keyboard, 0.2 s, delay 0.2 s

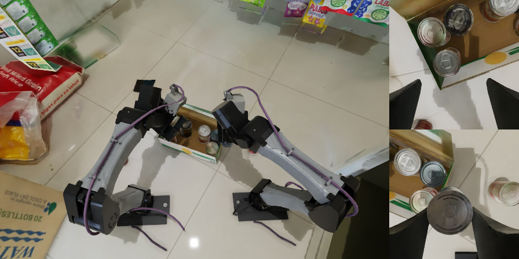R 117 710 375, -3 76 65, 100 -2 6, 53. L -112 724 414, 38 79 48, 72 6 -69, 83. Camera 900, -1 88 48, 100 2 0

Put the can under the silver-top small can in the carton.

R> a24 r2 w6 e3 j1 x14 L> a25 s7 k1 q3 j2 x1
